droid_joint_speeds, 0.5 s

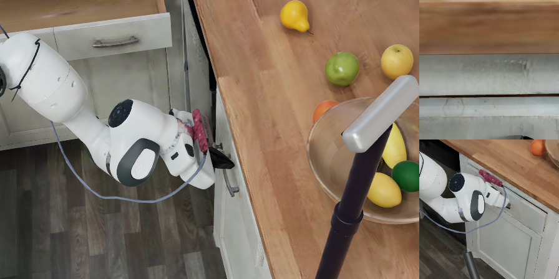R joints 10 57 -17 -94 -27 199 81, 809 5 -118, 72 -1 -69, -2 -100 0, 0. Camera 569 -903 1107, 13 63 -77, 98 -21 0

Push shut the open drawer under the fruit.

[-0.02, 0.05, 0.02, 0.08, 0.01, 0.00, -0.01, 1.00]
